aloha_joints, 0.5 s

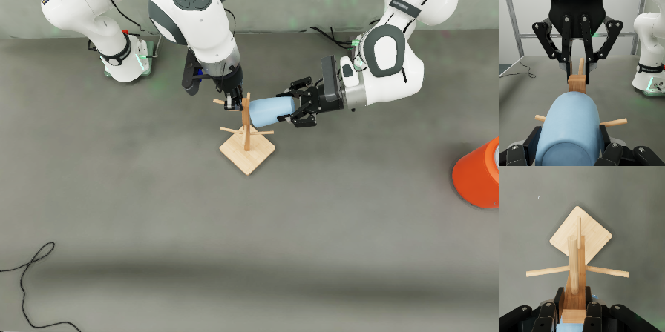R joints 34 7 15 -105 5 119 143, 380 -23 338, 0 17 -99, -100 8 2, 27. L joints -56 -8 23 -142 -96 130 131, 387 88 321, 1 -94 -35, -100 -1 1, 67. Camera 831 29 1052, -35 -3 -94, 0 100 -3
[-0.978, -0.140, 0.400, -2.473, -1.674, 2.276, 2.288, 0.75, 0.601, 0.121, 0.265, -1.837, 0.093, 2.081, 2.504, 0.30]

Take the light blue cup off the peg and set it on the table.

[-0.979, -0.135, 0.388, -2.468, -1.675, 2.303, 2.280, 0.29, 0.599, 0.128, 0.264, -1.853, 0.081, 2.092, 2.502, 0.00]
